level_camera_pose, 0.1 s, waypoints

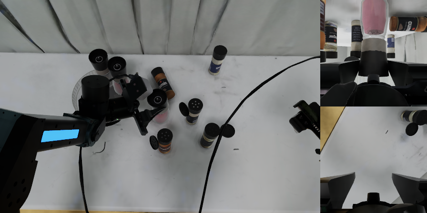R 296 470 142, 9 97 24, -58 -15 80, 69. L -10 601 309, 86 35 37, -40 0 92, 53. Camera 719, -1 90 44, 100 1 0
R574618286509597524442485580069 L497650327586535537460500592053

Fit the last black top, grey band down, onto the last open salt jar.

R574617286508597524442485580069 L498651328581545537458500591032
